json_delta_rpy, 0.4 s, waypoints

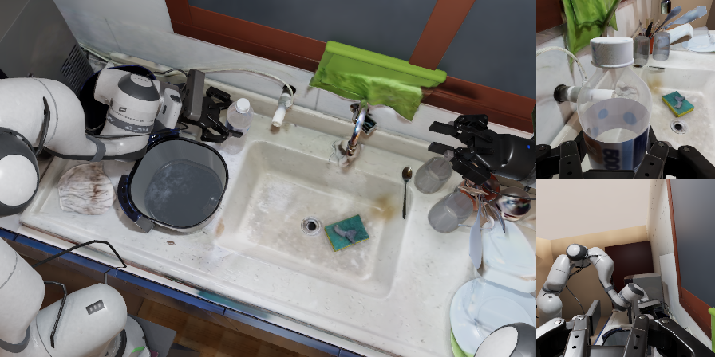R 526 -226 484, -10 99 14, 98 12 -13, 40. L 599 188 173, 26 -84 -48, -96 -26 -7, 65. Camera 87 -59 1193, 35 12 -93, 32 -95 0

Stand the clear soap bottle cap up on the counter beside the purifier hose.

{"right": {"position": {"x": 0.6, "y": 0.3, "z": -0.4}, "rotation": {"roll": 0.4, "pitch": 0.0, "yaw": 0.2}, "grip": 0.45}, "left": {"position": {"x": 40.9, "y": 41.4, "z": 13.6}, "rotation": {"roll": -12.5, "pitch": 0.8, "yaw": 8.0}, "grip": 0.27}}
